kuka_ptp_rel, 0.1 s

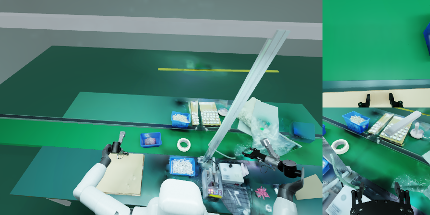R joints -2 69 25 -74 27 33 69, 459 -532 279, 68 40 -61, 50 -86 -1, 71. L joints -52 63 68 -76 -100 56 23, 480 423 35, 27 0 -96, 2 -100 1, 47. Camera -56 70 1248, 68 4 -73, 7 -100 1

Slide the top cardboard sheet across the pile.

L: PTP_REL {A1 -1.59, A2 -2.92, A3 0.33, A4 4.28, A5 2.47, A6 1.00, A7 -2.22}
L: GRIP(46.1)
